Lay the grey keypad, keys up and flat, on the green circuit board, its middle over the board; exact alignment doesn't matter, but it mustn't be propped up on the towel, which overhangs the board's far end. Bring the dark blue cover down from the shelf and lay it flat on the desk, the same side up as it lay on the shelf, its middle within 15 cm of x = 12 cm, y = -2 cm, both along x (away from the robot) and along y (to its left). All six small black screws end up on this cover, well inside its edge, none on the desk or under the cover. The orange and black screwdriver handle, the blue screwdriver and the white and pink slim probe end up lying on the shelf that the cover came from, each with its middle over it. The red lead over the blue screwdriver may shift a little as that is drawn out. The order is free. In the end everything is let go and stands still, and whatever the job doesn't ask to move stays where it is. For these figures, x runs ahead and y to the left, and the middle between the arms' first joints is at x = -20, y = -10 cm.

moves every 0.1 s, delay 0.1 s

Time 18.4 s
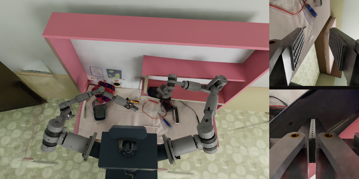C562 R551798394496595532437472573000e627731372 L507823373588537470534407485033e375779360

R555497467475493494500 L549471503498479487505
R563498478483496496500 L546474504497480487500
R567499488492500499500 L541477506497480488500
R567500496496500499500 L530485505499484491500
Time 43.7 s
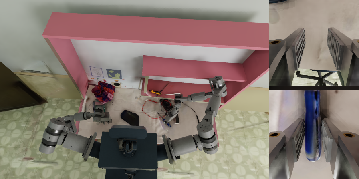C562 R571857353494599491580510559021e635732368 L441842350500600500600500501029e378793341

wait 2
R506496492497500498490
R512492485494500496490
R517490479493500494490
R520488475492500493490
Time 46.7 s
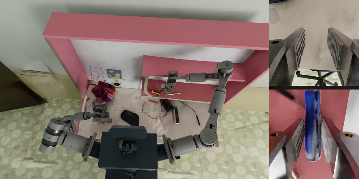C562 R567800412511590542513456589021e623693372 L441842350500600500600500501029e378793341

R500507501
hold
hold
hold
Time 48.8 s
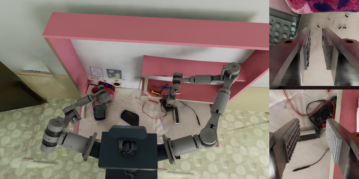C562 R565803380503599512514488598033e630692369 L439849394499600501591500542015e381785355

L502510499500495500500
L505519498500490500500
L504524496499491500500
L504526497500493500500
L501518498500496500500
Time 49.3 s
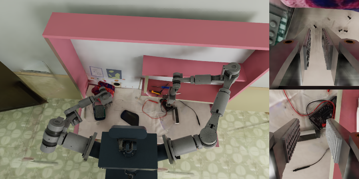C562 R565803380503599512515488598033e630692369 L441856394500600501586499552015e382787353

L500509498
L500504500
hold
hold
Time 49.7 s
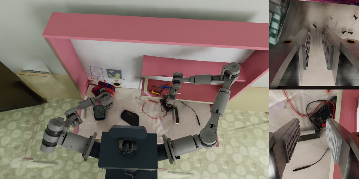C562 R565803380503599512515488598033e630692369 L441859393500600500585499553016e383788351

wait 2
L498498501
L497496503
L498499503
L499502502
hold
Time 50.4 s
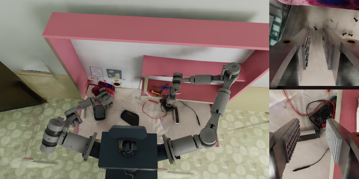C562 R565803380503599512515488598033e630692369 L441859394500600500584500554017e382788351

hold
hold
hold
L499500501500500501484
L499500501500500500484
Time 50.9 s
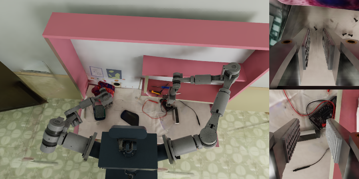C562 R565803380503599512515488598033e630692369 L441859393500600500584500554013e382788351

L500499501500501500492
hold
hold
hold
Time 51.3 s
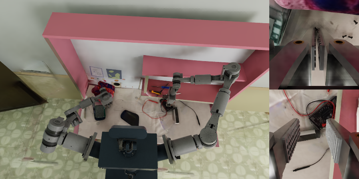C562 R565803380503599512515488598033e630692369 L441859394500600500584500554003e383788352

hold
L502491498
L504482497
L514482493
L522485487501501499498
L536492478500503499498
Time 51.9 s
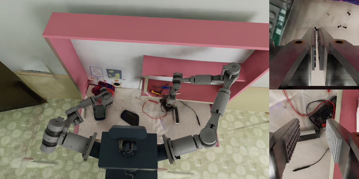C562 R565803380503599512515488598033e630692369 L444853391499600500584500554003e386787352

L545498471500504500498
L550499468500505500498
L551500467500505500498e532497504
L551500467500505500498e532493507
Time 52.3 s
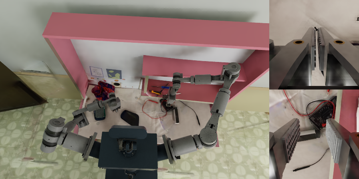C562 R565803380503599512515488598033e630692369 L465852377500600500587500549003e400789351

L549499469500505500498
L541501474500504500498
L532503480500503500498e522491506
L517509489e507490511
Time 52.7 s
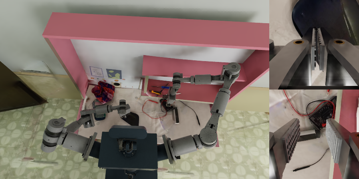C562 R565803380503599512515488598033e630692369 L481853366500600500590500544003e411787351

L505513498
L500508500
L500502499e499498503
hold
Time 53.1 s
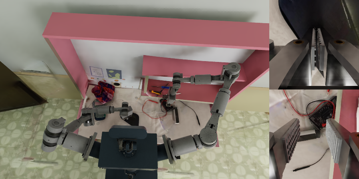C562 R565803380503599512515488598034e630692369 L483856364500600500590500543003e412785353

hold
hold
hold
L500500500500500500515
L500500500500500500515
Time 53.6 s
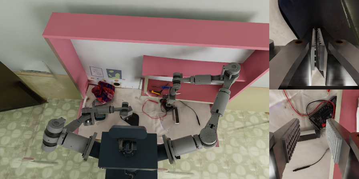C562 R565803380503599512515488598034e630692369 L483856364500600500590500543004e412784354

L499493502500502500513
L498486505500505500505e495483521
L490489521501507500500e487477529
L482494538501509500500
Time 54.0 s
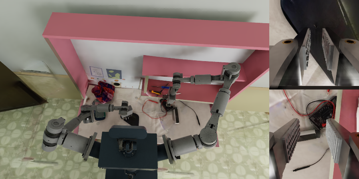C562 R565803380503599512515488598034e630692369 L483853366500600500592500538015e411781358

L477498548501511500500
L475499553501512500500
L477503544500510501500e485479519
L483506535500508501500e490483514
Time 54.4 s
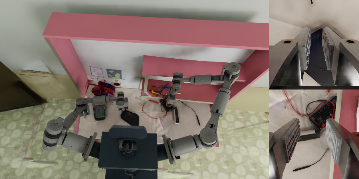C562 R565803380503599512515488598034e630692369 L473853387500600500598500521015e403773367

L490513520501504501500
L496519507
L498516501
L498509500
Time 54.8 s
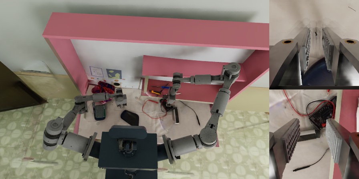C562 R565803380503599512515488598034e630692369 L471858392500600501599500517015e402771369

L499504500
hold
hold
hold
L500500499500501500485
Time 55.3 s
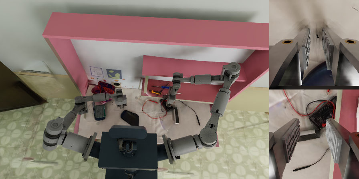C562 R565803380503599512515488598034e630692369 L471859393500600501599500517016e402772369

L500500499500500500485
L501500500500500499492
hold
hold
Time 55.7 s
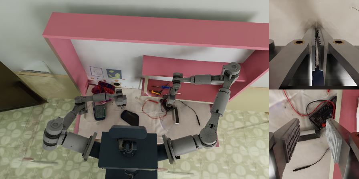C562 R565803380503599512515488598034e630692369 L471859392500600501599500517002e402771369

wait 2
L501489497
L503479495
L512481484500504500499
L519486472500508500499
